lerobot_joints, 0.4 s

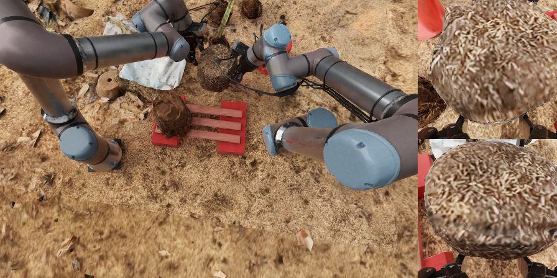R joints 102 -111 145 -138 -73 136, 276 -161 104, 15 33 -93, 86 -50 -4, 68. L joints 36 -72 105 -130 -111 -117, 373 -17 105, -22 -30 -93, -88 48 5, 69. Camera -243 -12 978, 27 -2 -96, -9 -100 -1
{"right_j1.pos": 102.1, "right_j2.pos": -111.2, "right_j3.pos": 145.0, "right_j4.pos": -137.7, "right_j5.pos": -72.8, "right_j6.pos": 135.8, "right_grip.pos": 77, "left_j1.pos": 35.5, "left_j2.pos": -72.1, "left_j3.pos": 105.4, "left_j4.pos": -130.2, "left_j5.pos": -111.1, "left_j6.pos": -116.9, "left_grip.pos": 78}

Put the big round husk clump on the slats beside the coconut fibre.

{"right_j1.pos": 103.7, "right_j2.pos": -113.4, "right_j3.pos": 146.0, "right_j4.pos": -138.1, "right_j5.pos": -73.3, "right_j6.pos": 139.5, "right_grip.pos": 77, "left_j1.pos": 34.7, "left_j2.pos": -72.5, "left_j3.pos": 105.4, "left_j4.pos": -129.3, "left_j5.pos": -111.9, "left_j6.pos": -115.2, "left_grip.pos": 78}
